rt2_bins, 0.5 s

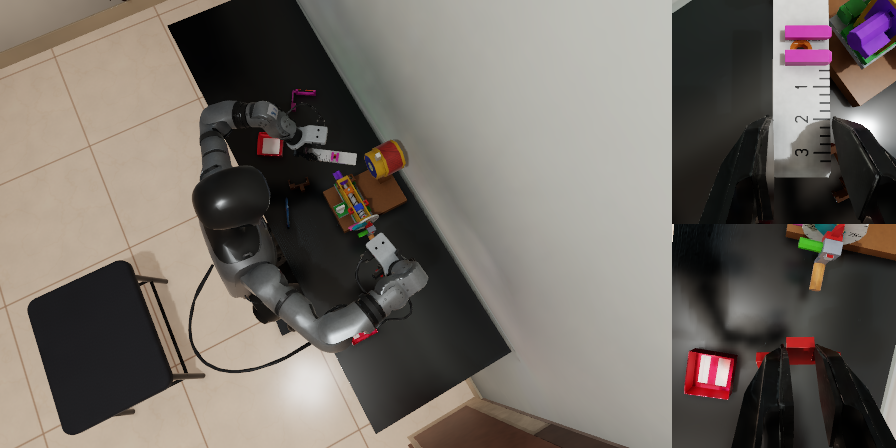R 279 -196 224, -2 40 -92, 98 21 6, 15. L 273 184 127, 47 -30 -83, -55 -84 0, 35. Camera 87 -322 1257, 12 25 -96, 90 -44 0

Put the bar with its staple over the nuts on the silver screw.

0 132 149 128 151 134 123 255 129 121 131 128 128 105 255
